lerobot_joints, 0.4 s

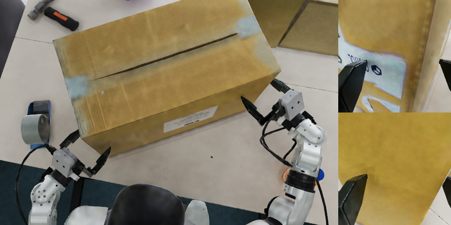R joints -46 -54 8 26 45 19 59, 399 -171 194, 60 79 -15, 80 -60 1, 82. L joints 44 27 44 -51 -49 14 -37, 186 202 160, 90 -42 -9, -42 -91 -1, 81. Camera 78 -15 919, 28 6 -96, 22 -98 0
{"right_j1.pos": -46.2, "right_j2.pos": -54.0, "right_j3.pos": 8.3, "right_j4.pos": 26.4, "right_j5.pos": 45.1, "right_j6.pos": 19.4, "right_j7.pos": 59.1, "right_grip.pos": 100, "left_j1.pos": 44.3, "left_j2.pos": 27.3, "left_j3.pos": 44.1, "left_j4.pos": -51.3, "left_j5.pos": -49.4, "left_j6.pos": 14.4, "left_j7.pos": -36.5, "left_grip.pos": 99}

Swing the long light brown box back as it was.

{"right_j1.pos": -40.0, "right_j2.pos": -58.2, "right_j3.pos": 3.9, "right_j4.pos": 12.4, "right_j5.pos": 51.6, "right_j6.pos": 27.0, "right_j7.pos": 54.4, "right_grip.pos": 100, "left_j1.pos": 40.9, "left_j2.pos": 35.7, "left_j3.pos": 47.0, "left_j4.pos": -52.2, "left_j5.pos": -57.7, "left_j6.pos": 19.8, "left_j7.pos": -31.2, "left_grip.pos": 100}
